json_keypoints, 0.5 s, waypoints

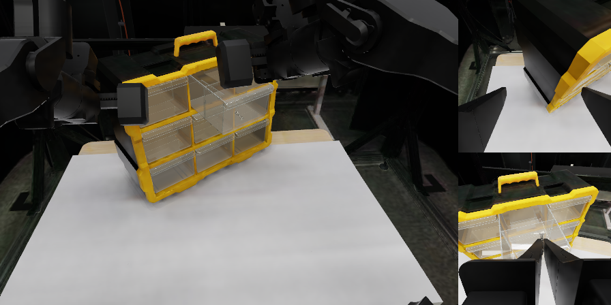R 362 -49 343, 83 28 -48, 29 -96 -5, 1. L 351 225 272, 77 0 -64, -1 -100 -1, 85. Camera -106 40 538, 78 -7 -62, -8 -100 0
{"right": {"points": [262.6, -82.4, 400.3, 359.5, -39.1, 343.2, 365.5, -58.9, 342.2]}, "left": {"points": [259.0, 224.5, 349.4, 350.8, 172.1, 271.8, 351.3, 277.5, 272.9]}}

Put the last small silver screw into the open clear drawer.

{"right": {"points": [323.2, -52.8, 384.5, 409.7, -18.3, 308.2, 415.2, -37.5, 308.3]}, "left": {"points": [259.0, 224.5, 349.4, 350.7, 172.0, 271.9, 351.3, 277.5, 273.0]}}
